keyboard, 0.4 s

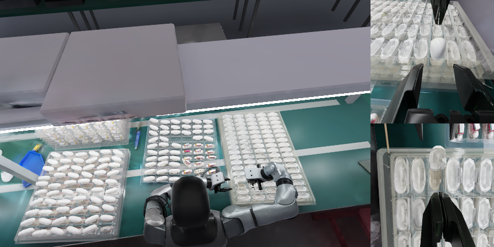R 291 948 309, -42 91 -1, -2 0 100, 0. L 195 974 302, 95 32 3, 5 -3 -100, 40. Camera 1079, -2 82 57, 100 3 0

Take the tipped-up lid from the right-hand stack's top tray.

L> d1 r1 x1
